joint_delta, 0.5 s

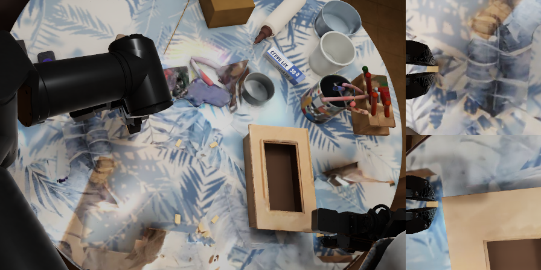R joints -32 -66 78 -134 11 65 49, 243 -269 13, 1 0 -100, 100 1 1, 8. L joints -71 45 -95 -90 -130 -66 20, 428 272 14, 1 -1 -100, 86 52 0, 8. Camera 107 222 873, 36 -15 -92, 15 -97 21

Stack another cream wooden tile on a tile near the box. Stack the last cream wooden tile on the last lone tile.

R480478501457505521531492 L493508505483508487497492
